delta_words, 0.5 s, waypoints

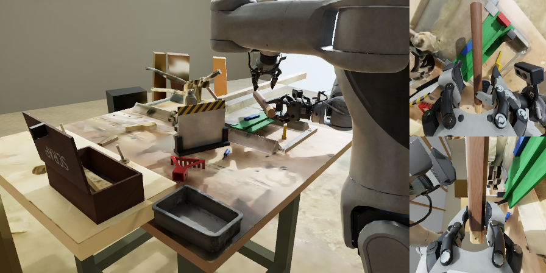R 218 294 1018, -95 0 32, 0 100 0, 32. L 214 236 1095, 0 89 46, 100 0 1, 51. Camera 427, 0 37 93, 100 0 0

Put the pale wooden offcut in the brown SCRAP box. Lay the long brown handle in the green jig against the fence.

R right 0 close 32 L left 1 down 46 near 1 tipaway 0 close 1
